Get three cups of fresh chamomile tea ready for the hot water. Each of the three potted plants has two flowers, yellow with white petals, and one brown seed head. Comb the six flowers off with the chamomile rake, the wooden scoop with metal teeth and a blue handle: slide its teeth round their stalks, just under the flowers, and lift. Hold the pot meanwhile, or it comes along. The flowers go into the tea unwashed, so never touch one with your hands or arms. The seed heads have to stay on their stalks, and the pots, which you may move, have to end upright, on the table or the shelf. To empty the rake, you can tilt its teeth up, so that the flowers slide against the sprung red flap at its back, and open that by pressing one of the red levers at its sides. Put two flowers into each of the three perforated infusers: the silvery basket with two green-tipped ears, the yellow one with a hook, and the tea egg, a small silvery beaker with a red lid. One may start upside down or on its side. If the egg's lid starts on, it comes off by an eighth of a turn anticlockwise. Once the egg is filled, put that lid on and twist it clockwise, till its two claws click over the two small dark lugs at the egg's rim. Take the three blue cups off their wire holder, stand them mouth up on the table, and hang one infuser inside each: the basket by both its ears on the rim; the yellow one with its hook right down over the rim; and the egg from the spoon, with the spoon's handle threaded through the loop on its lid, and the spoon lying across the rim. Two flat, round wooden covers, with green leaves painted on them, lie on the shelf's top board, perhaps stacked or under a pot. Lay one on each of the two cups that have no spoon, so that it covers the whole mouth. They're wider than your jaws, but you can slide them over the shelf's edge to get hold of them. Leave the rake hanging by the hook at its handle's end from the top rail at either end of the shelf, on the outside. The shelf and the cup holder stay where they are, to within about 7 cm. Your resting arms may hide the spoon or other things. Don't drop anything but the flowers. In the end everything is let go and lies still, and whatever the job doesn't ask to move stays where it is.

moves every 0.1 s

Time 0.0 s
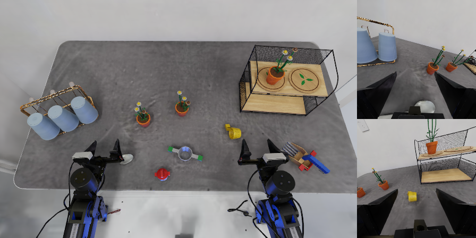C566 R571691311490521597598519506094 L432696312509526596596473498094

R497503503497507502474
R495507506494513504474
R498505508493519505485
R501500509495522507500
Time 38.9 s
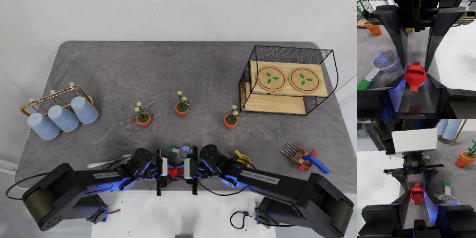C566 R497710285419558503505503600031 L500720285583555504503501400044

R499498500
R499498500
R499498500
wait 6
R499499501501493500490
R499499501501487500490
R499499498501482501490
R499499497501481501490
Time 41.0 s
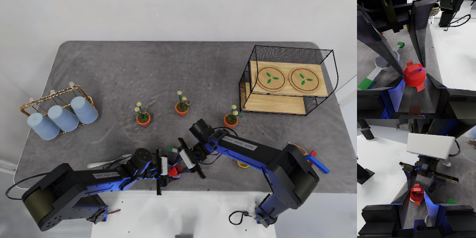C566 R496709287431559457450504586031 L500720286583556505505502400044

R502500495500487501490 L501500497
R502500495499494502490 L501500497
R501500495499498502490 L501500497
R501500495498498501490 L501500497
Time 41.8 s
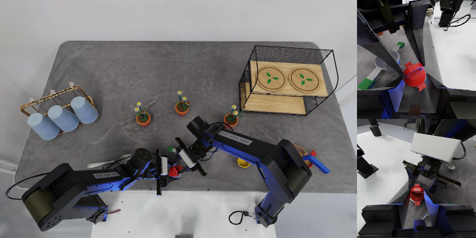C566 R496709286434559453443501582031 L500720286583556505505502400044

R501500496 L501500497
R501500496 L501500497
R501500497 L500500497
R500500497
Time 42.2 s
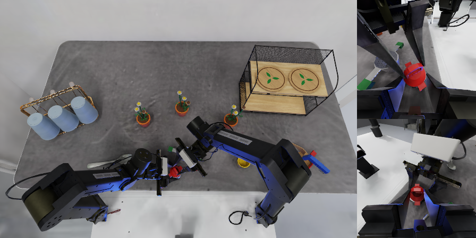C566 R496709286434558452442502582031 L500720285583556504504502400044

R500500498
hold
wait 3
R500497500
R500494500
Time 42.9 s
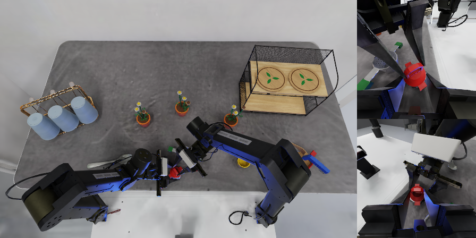C566 R496708285435558451442503581031 L500720285583555503503501400044

R500493500
R500492500
R500491501
R503496504502502498490
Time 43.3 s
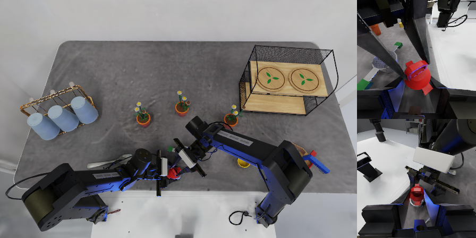C566 R495705284434555450441502581031 L500720284583555503503501400044

R504500505502502497490
R504503505502502497490
R504504505502502497490
R504504505502501497490
R504504505502501497490
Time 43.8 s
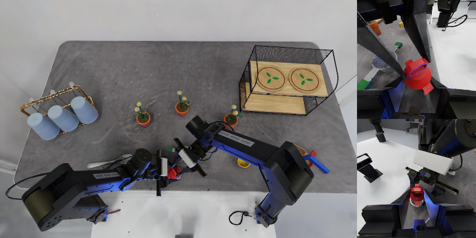C566 R495704284434555450441503581031 L500720284583555503503501400044

R504504504502501497490
R503504503
R502503502
hold
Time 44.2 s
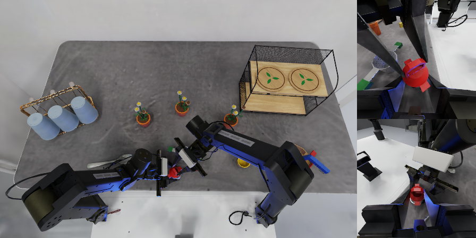C566 R496705285434557451442503581031 L500720285583555503503501400044

hold
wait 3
R513493499500504500490
R525486499500508500490
R533489499500511500490 L500500501500500500521
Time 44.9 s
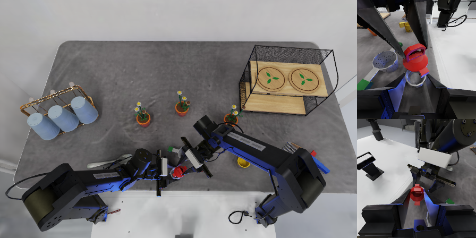C566 R502702285431558456447501585031 L500720285583555503503501400045

R536498498500512500490 L500500500500500500521
R535503498500512499490 L501500500500500500518
R532508500501511500490 L495494498
R530514500501510500490 L488490498
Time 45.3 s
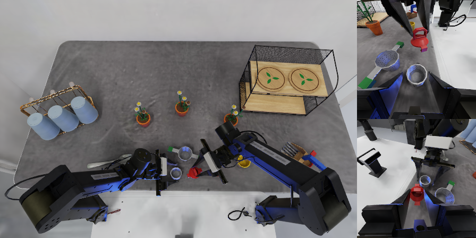C566 R516704284426558467461502592031 L498719285583556505505502400063

R527516500501509501490 L486490497
R516509500501505501490 L491495495
R512507501501504501490 L492496495
R512508500501504501490 L492495496
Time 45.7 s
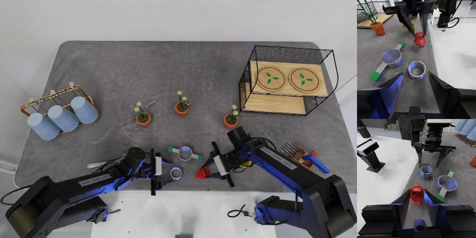C566 R523709283424559474469502595031 L494716285583556505505502400063

R512509499501504501490 L493495496
R509507500501503502490 L495496496
R507505501501502502490 L496497496
R505503500 L496497497
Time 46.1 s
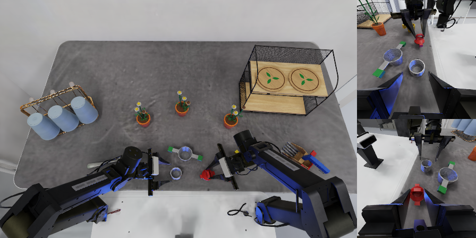C566 R528712283423559477473501596031 L492715285583556505505502400063

R504502499501501502490 L497497497
R504502499500502502490 L497497497
R504502500 L497496497
R504502500500502502490 L498497497
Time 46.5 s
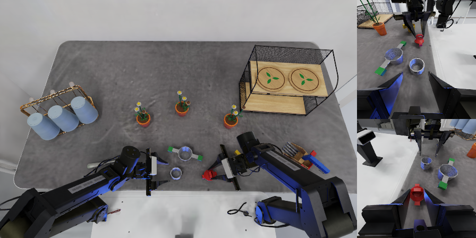C566 R530714283422559479475501597031 L491714285583556505505502400063

L499498497
R499498499 L501498497
R498497500 L501498498
R498497500 L501498498
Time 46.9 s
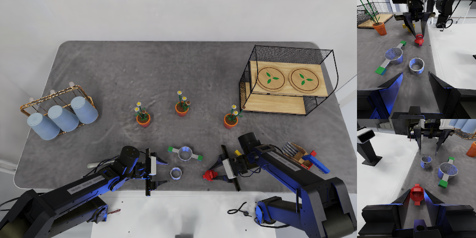C566 R530714283422559480476501597031 L490714285583556505504502400063

R498498500 L501498498
R498498500 L501498498
R498498500
hold
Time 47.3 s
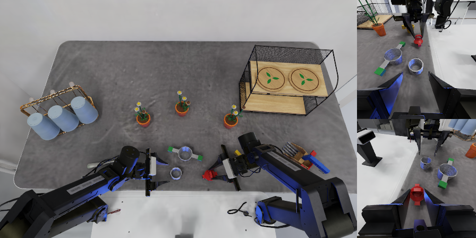C566 R530714283421558480476500597031 L490714284583556504504502400063

hold
hold
R500503500
R500506500
R500506500
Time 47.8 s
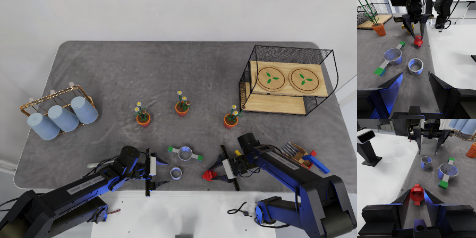C566 R530715283421558480476501597031 L490714284583556504503502400063

R500506500
R500507500
R500506500
R500506500
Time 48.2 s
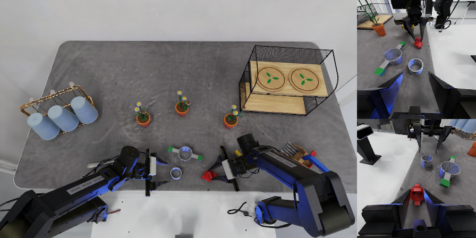C566 R530717283421558480476500597031 L490714284583556504503502400063

R500507500
R501507500
R500500500500500500490
R500500500500500500490
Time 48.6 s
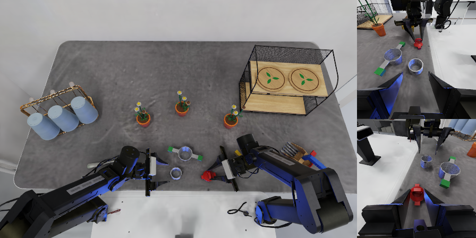C566 R529717283419556480476500597031 L490714284583556504503502400063

hold
hold
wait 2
R500501500500500500522
R500501500500500500522
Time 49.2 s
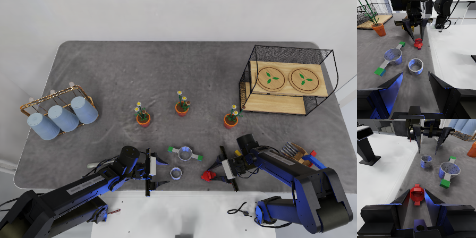C566 R529717283420556480476500597041 L490714284583556504503502400063

R500500500500500500518
hold
hold
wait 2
R516489504
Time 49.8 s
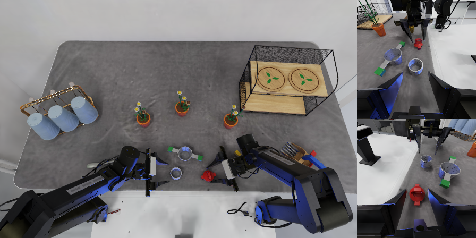C566 R530717284419556480476500597051 L490714284583556504503502400063

R533478507
R543467505500502498491
R545463500499502496491
R542469498499503495494
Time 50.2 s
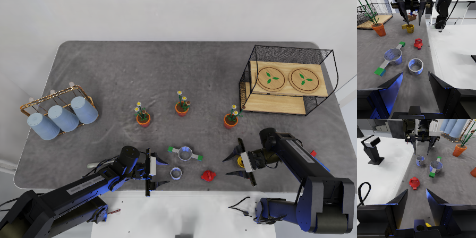C566 R545705289420558486482499598043 L490714284583556504503502400063

R538478496498504494500
R535482496497505494500
R523488496498503496500
R525492496497505495500
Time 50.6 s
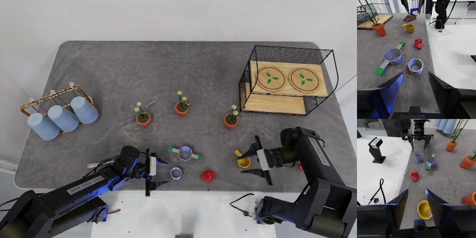C566 R557699289422562492490501600042 L490714284583556504503502400063

R532493498497508494500
R539493500496509492500
R525495497496505495500
R525497497496506495500
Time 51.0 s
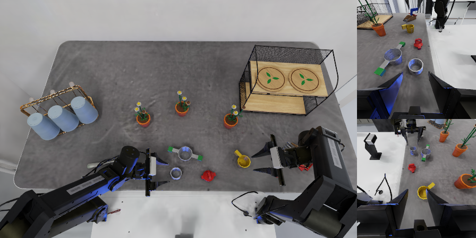C566 R568697290426568499502503600042 L490714284583556504503502400063

R531497498496509494500
R536497499496510492500
R536497499495510492500
R538497499495511493500
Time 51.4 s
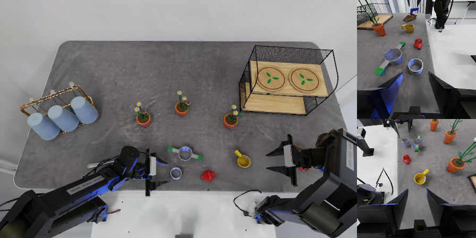C566 R582697292434574508517504599042 L490714284583556504503502400063

R536498498495511493500
R535498498495511493500
R537497499495511493500
R536498499495511493500
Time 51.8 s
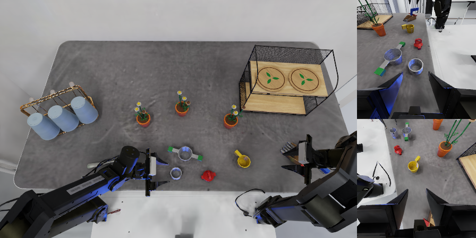C566 R596696293443580515532505595042 L490714284583556504503502400063

R536498500495512493500
R538498500495512493500
R537499500495512493500
R537499500495512493500
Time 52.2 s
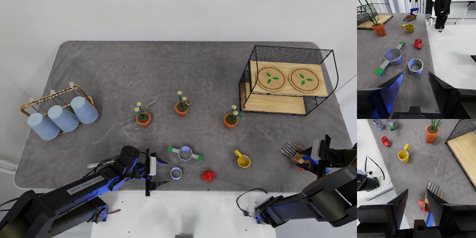C566 R610695294453586520546505589042 L490714284583556504503502400063

R538499501495513492500
R536499500495512493500
R535501501495513493500
R533503502496513493500
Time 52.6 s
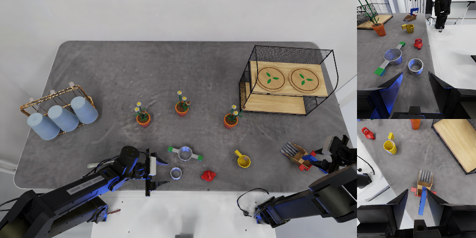C566 R623695295464591523560503580042 L490714284583556504503502400063

R530504502496512493500
R520502500497508495500
R508507501497506497500
R500511502497505498500
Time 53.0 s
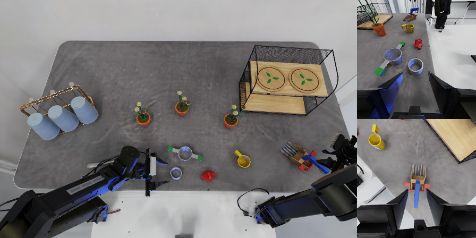C566 R629697296472593524568501574042 L490714284583556504503502400063

R498513503497505498500
R499510503497504498500
R500508502498504498500
R500508501498503498500
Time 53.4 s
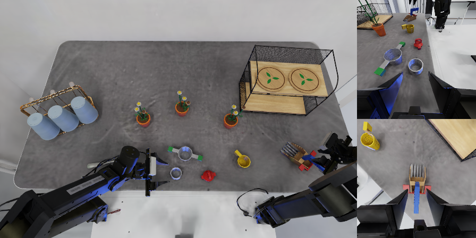C566 R628701298475594524571501571042 L490714284583556504503502400063

R500507501498503498500
R500507501498503498500
R500506501498503498500
R501504500498502499500
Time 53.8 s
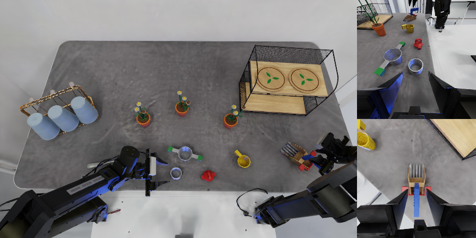C566 R627703299477594524573500569042 L490714284583556504503502400063

R501502499
R501501497
R501501497
R501501498
R501501498
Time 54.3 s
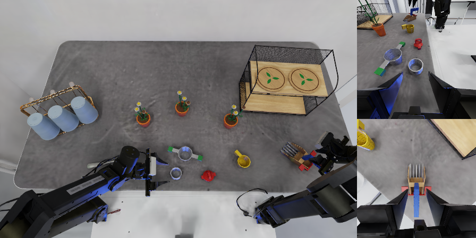C566 R628703299477595523573501568042 L490714284583556504503502400063

hold
hold
hold
hold
R498508501
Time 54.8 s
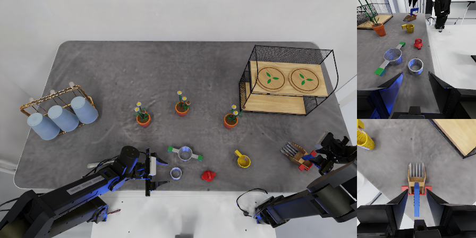C566 R628704299477595523573501568042 L490714284583556504503502400063

R497514502
R498517503
R499514504
R500511503
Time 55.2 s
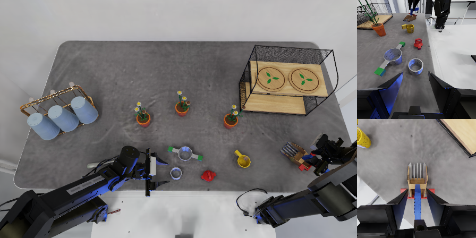C566 R626709299477595522573502568042 L490714284583556504503502400063

R500509503
R499508503
R499508503
R499508502
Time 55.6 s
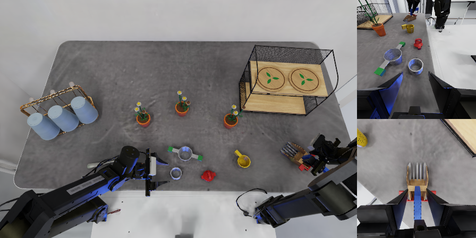C566 R626712300477595522573502568042 L490714284583556504503502400063

R499508502
R500505502
R500502502
hold
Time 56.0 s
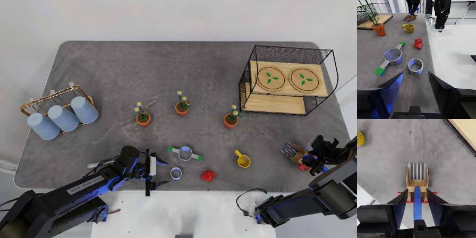C566 R626714300477595522573502568042 L490714284583556504503502400063

hold
R500501501500501499460
R500501501500500499460
R500500500500500500472
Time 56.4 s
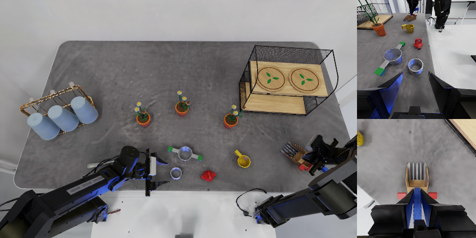C566 R626714300478595522574502568014 L490714284583556504503502400063

R500499500501500500486
R500499500501500500486
R500499500500500500486
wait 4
R499485500 L508480506501499498522
R499469501 L516461512501498496522
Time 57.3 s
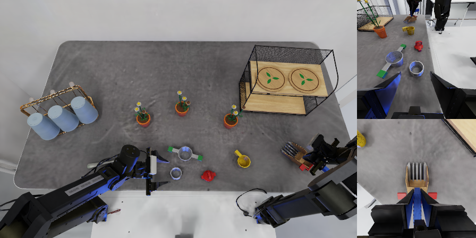C566 R626711300478595522574501567014 L493709286584554505504503400078

R487469502501503500490 L521458515501497495513
R474478502501506501490 L519469513499497497500
R468484502500508502490 L518475513498497497500
R465487504501509503490 L522478515499497496500
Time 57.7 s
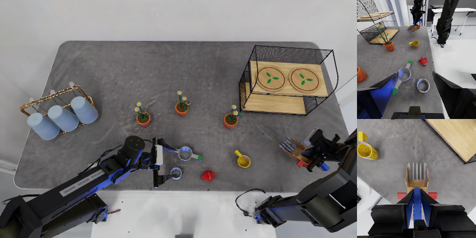C566 R617702301480595525577499563014 L501696291587548507506503400085

R464489505501510502490 L526481517499497495500
R462491505501510502490 L528481519500496494500
R464491506501510502490 L530484521501496493500
R465491506501511502490 L532488522501496493500
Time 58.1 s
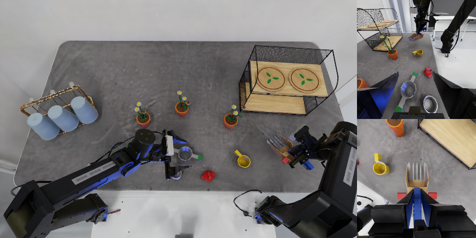C566 R603697303481594528583501556014 L511690297590542509509502400085

R466490506501511501490 L532491523501497493500
R466490506501512500490 L532493523501497492500
R467491506501512500490 L533494523501497492500
R467491506501512500490 L533496522501496492500
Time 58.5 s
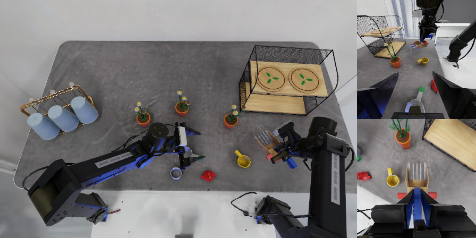C566 R588694304483594530589501546014 L524689305593535512512501401085

R468490507502512500490 L531498524501496493500
R468490507502513500490 L530501526500497493500
R469490508502513500490 L529502526500497493500
R468489508502513500490 L524508527501497493500
